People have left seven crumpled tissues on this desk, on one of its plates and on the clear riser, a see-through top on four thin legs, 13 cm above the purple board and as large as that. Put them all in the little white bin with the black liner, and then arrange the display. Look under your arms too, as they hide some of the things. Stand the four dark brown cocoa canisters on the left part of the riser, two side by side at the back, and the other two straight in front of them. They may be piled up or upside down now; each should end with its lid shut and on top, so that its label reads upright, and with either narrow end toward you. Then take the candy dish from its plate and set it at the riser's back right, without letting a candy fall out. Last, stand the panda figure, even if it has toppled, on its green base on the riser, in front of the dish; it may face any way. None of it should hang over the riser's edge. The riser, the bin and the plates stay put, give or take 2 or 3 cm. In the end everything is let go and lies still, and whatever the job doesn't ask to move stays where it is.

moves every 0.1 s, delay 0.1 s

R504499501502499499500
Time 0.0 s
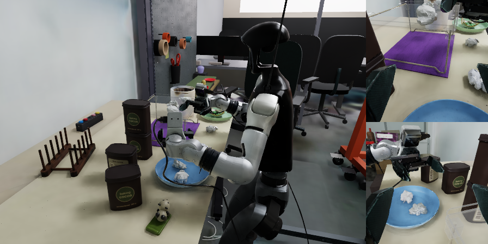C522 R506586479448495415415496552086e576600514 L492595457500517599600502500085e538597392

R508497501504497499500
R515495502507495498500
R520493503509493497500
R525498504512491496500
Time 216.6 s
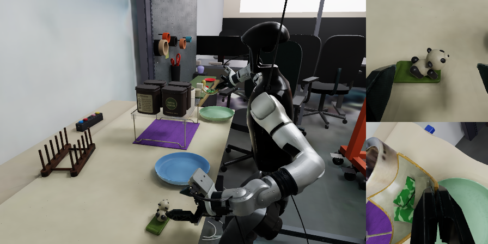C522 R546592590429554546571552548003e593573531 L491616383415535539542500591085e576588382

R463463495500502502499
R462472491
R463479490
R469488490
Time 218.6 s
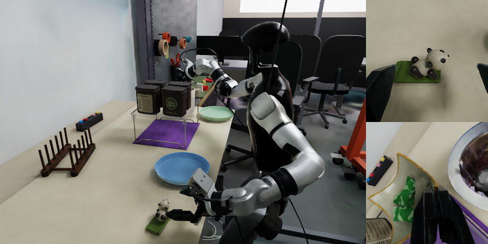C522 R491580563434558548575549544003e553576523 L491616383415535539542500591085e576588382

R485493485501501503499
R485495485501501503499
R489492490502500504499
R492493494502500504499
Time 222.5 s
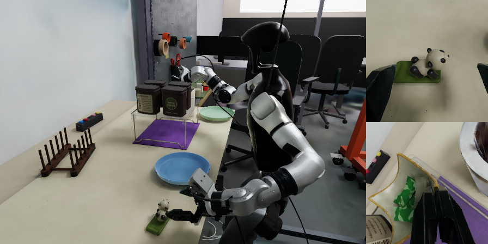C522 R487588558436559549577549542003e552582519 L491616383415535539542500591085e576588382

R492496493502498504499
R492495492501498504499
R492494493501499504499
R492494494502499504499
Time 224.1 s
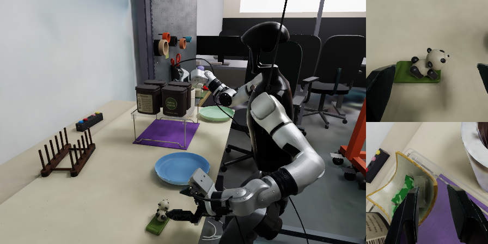C522 R488590556436558550577549542030e553585518 L491616383415535539542500591085e576588382

R512475486501498503500
R513474498500497504540
R512474510500497504540
R510476522500497504540
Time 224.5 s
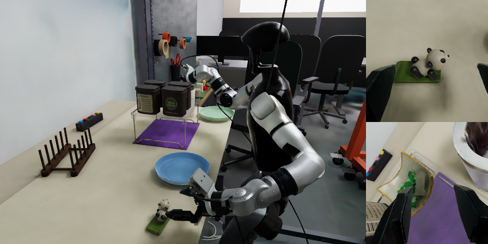C522 R494583557435557550576550542064e555584519 L491616383415535539542500591085e576588382

R505480524500496504522
R502484520499496504509
R500486515499497503500
R499486512499497503500
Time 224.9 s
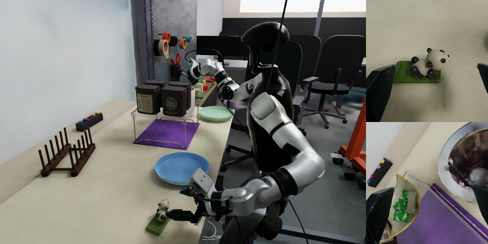C522 R498579566433556549574551543085e557579524 L491616383415535539542500591085e576588382

R499487511500498502500
R498490506
R496490497
R496489492500499500500
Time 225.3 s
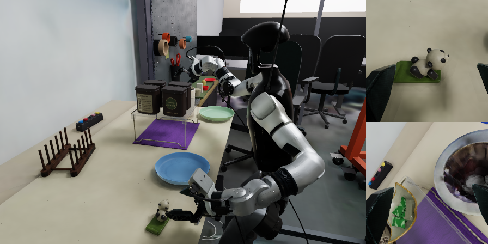C522 R499577569433557548574551543085e558575526 L491616383415535539542500591085e576588382

R496487490
R494489489500500502500
R494493489501500502500e489504492
R493494489502500503500
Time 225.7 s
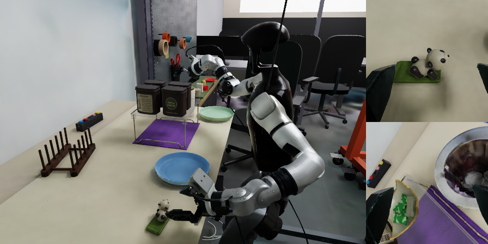C522 R499576567434558548576550542085e557575526 L491616383415535539542500591085e576588382

R496494494503500502500
R497491497502500502500
R497492497
R496493497
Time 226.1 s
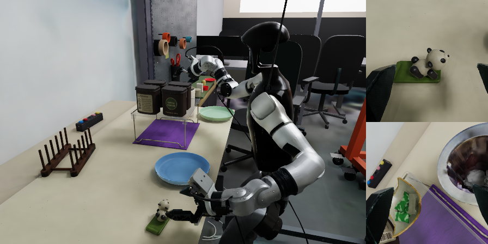C522 R499576566435558550576550542085e555577524 L491616383415535539542500591085e576588382

R495493496501498503500
R494492496501498503500
R494492496501498503500
R494493496
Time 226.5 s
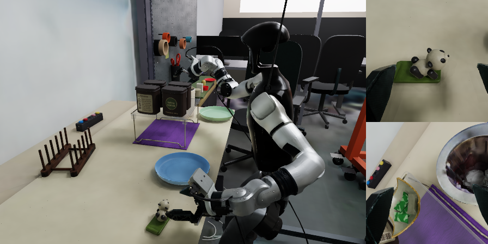C522 R499576566435557550576550542085e555577524 L491616383415535539542500591085e576588382

R495493496
R495493496
R495493496
R495493496
R495493496
R496494497
R497496498
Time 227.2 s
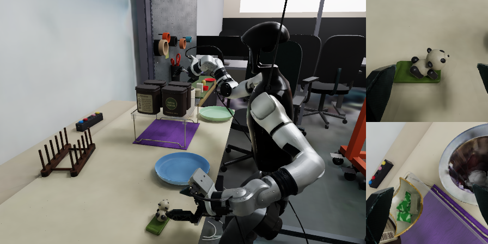C522 R498575565434556550575550543085e555577524 L491616383415535539542500591085e576588382

R498498499
R498498499
R498498499
R499498499
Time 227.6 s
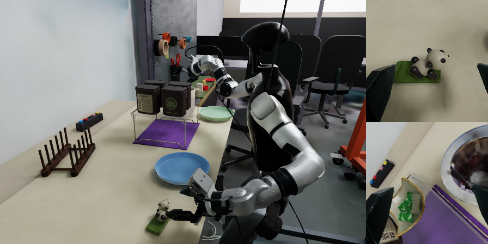C522 R498575565434556550575551543085e555577524 L491616383415535539542500591085e576588382

R499498499
R499498499
R499498499
R499498499
R499498499
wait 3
L497501499500502500500
L494503498500505500500
L490507499500506500500
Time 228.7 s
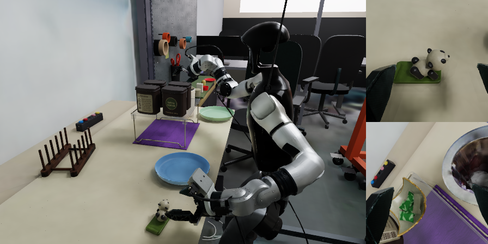C522 R497575565433556549574551543085e555577524 L490616383416535541543500590085e574588382

L488511501500506499500
L487515504500504499500
L487515506
L489514507499502499500
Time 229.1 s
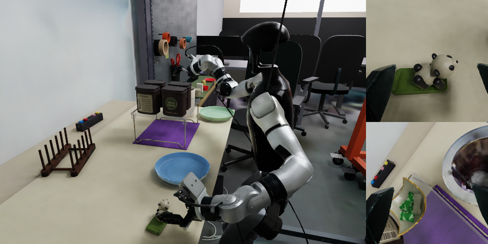C522 R497575565433556549574551543085e555577524 L485619384418534545548499588085e569591382

L492511505
L493509504
L494507505
L494506505
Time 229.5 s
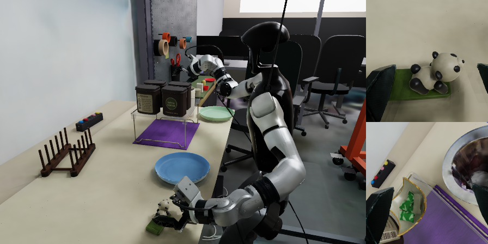C522 R497575565433556549574551543085e555577524 L483622385418535546549499587085e566593382

L494505504
L494506504
L494506505
L494505504
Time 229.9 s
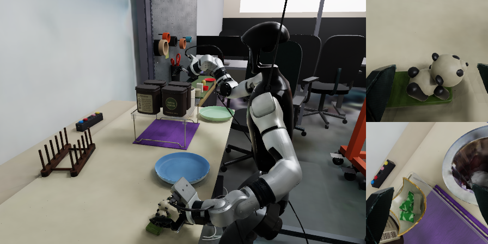C522 R497574565433556549574551543085e555577524 L481624387418535546549499587085e564594383

L496504503500501500494
L498502503500500500494
L499501503500501500488
L499500504500501500488
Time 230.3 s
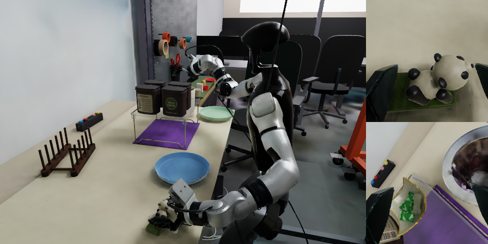C522 R497574565433556549574551543085e555577524 L480624387418535546549500587076e563594383

L500501503500501500488
L500501503500501500488
L499501503500501500488
L499501503500501500488
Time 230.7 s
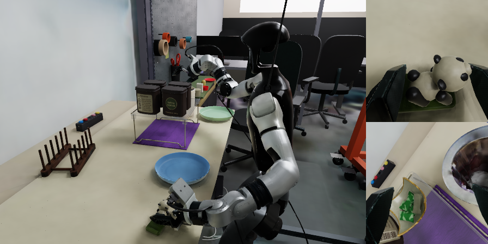C522 R497574565433556549574551543085e555577524 L480624387418535546549500587058e563594383

L499501503500501500488
L500501503500501499488
L500501503500501499488
L499501503500501500494
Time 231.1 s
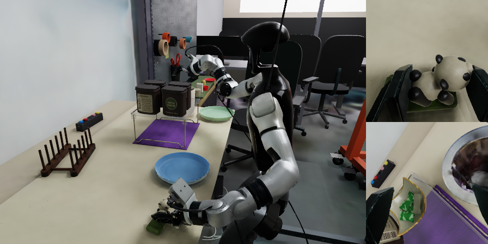C522 R497574565433556549574551543085e555577524 L480624387418535546549499587050e563594383

L499501503500501500494
L499501502500501500494
L500502502500501500504
L500502502
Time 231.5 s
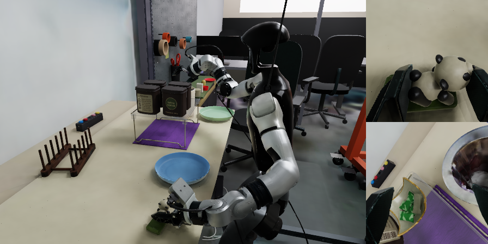C522 R497574565433556549574551543085e555577524 L480624387418535546549500587049e563594383

L500501502
L500501502
L499501503
L499501503
L499502502
L500502502
L500501502
L499501503
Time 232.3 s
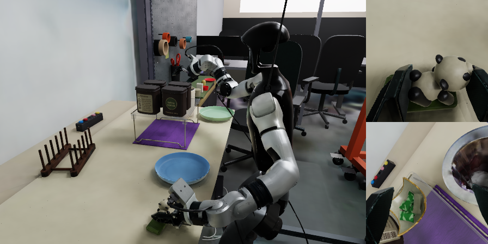C522 R497574565433556549574551543085e555577524 L480624387418535546549500587050e563594383

L499501503
L499501503
L500501503
L500501503
L499501503
L499501503
L499501503
L500502503
L500502503
L499501503
L499501503
L500501503
L500502503
L499501503
L499494503
L500488503
L499478505
L497471505501501501500
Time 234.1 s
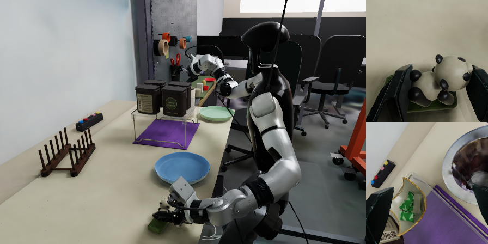C522 R497574565433556549574551543085e555577524 L481623387419537546549499587050e564593382

L499469517501505500500
L501470528502509499500
L503475538503512498500
L504480541503513497500
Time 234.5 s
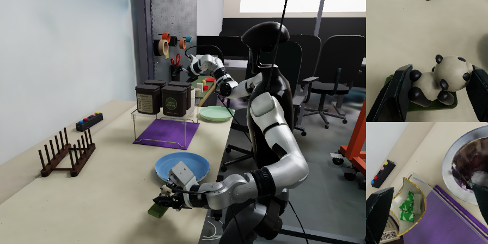C522 R497574565433556549574551543085e555577524 L481613395425538553557497582050e565588379

L505484541503513497500
L508486541503513497500
L510489542502514496500
L512491543502514495500
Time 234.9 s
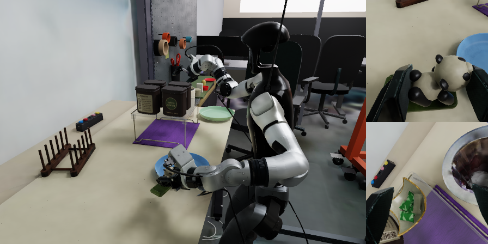C522 R497574565433556549574551543085e555577524 L484609409436540565569493572050e564585377

L509495529502509496500
L510495529502509497500
L512495533502511497500
L515494541502514496500
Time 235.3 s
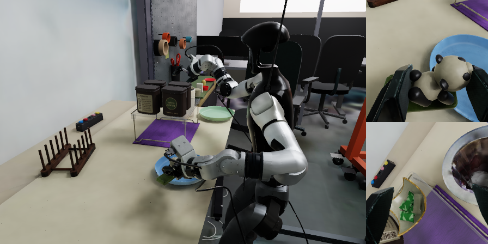C522 R497574565433556549574551543085e555577524 L488608418445543572575489565050e562583377

L510495528502510498500
L512497528501510497500
L514497532501511497500
L518496540502514496500
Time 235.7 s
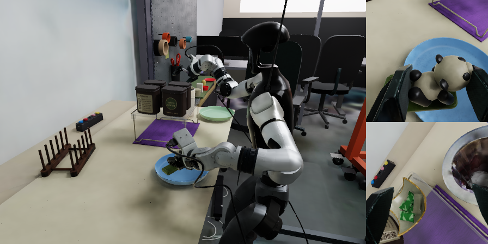C522 R497574565433556549574551543085e555577524 L493606431458544579584485552050e559583376

L513497527502509497500
L514499526501509496500
L516499531501510496500
L520498539501514496500
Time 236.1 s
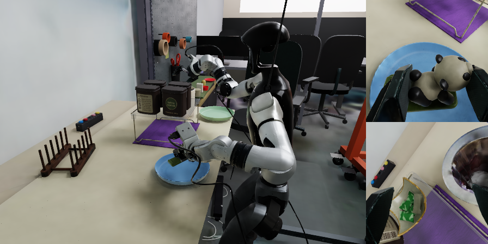C522 R497574565433556549574551543085e555577524 L498605441470544584589482542050e554583377

L515499526501509497500
L516501526501508497500
L517501531501509498500
L521500539501511498500
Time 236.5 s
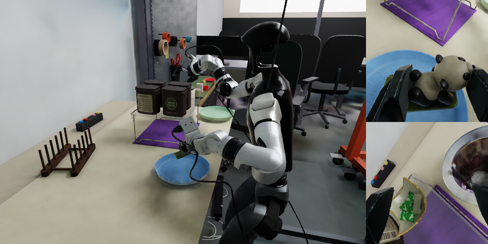C522 R497574565433556549574551543085e555577524 L503605452481544587593480531050e549584378

L516502526501507497500
L517504526501507497500
L517503531501507499500
L521501539501509500500
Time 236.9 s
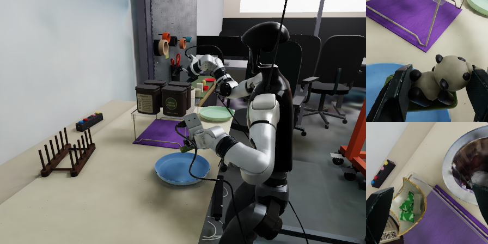C522 R497574565433556549574551543085e555577524 L508606461488544589595478524050e543587381

L517504525500506499500
L517505525500505500500
L517504530501505502500
L520503539501507504500
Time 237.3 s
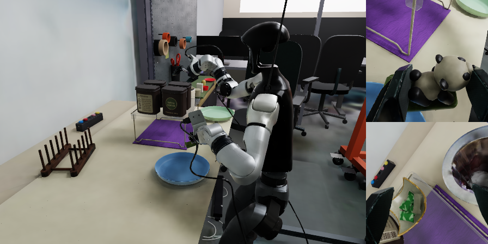C522 R497574565433556549574551543085e555577524 L514606473494542590596478517050e538592388

L514505525500505503500
L515506525500503504500
L515506530500502505500
L519504539502503506500
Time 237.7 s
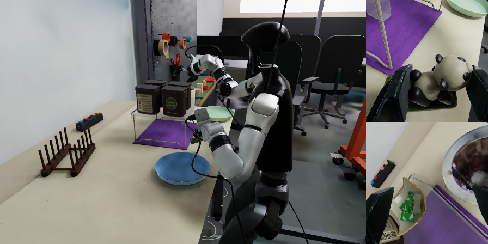C522 R497574565433556549574551543085e555577524 L519608483496541591597481513050e535598396

L512506524500503505500
L512507524500502506500
L514506531501501508500
L519504540503502508500
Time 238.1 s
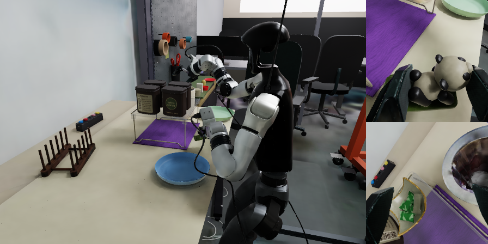C522 R497574565433556549574551543085e555577524 L524610492495541591598486512050e534602405

L519507539502502509500
L518508537501502509500
L516506531502502508500
L514506526502502507500
